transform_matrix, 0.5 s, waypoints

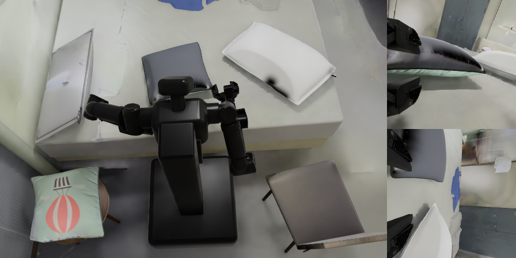R 381 -234 215, 96 13 -24, 14 -99 2, 82. L 318 122 105, 86 -44 -27, -38 -18 -91, 49. Camera -817 -131 1953, 46 4 -89, -3 -100 -6
right matrix: 0.231 0.142 0.962 0.381 0.055 -0.990 0.133 -0.234 0.971 0.022 -0.237 0.215; gripper: 0.082
left matrix: -0.351 -0.380 0.856 0.318 -0.879 -0.182 -0.441 0.122 0.323 -0.907 -0.270 0.105; gripper: 0.049

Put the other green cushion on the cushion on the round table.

left matrix: -0.460 -0.160 0.873 0.329 -0.883 -0.026 -0.469 0.075 0.098 -0.987 -0.129 0.094; gripper: 0.050
